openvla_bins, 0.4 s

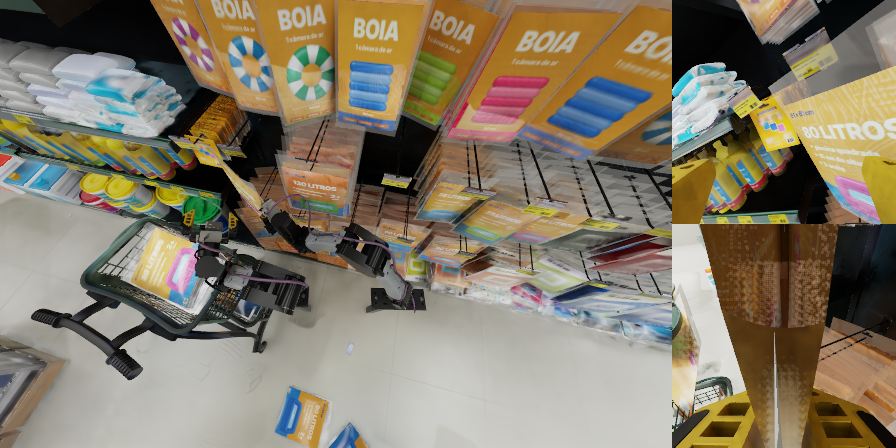R -277 -43 836, -71 -48 51, 68 -65 34, 17. L -391 -29 661, -4 -97 23, 87 8 49, 94. Camera 1731, -1 -43 -90

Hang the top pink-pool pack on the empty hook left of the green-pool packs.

134 106 135 124 120 128 0 128 128 128 128 128 128 254
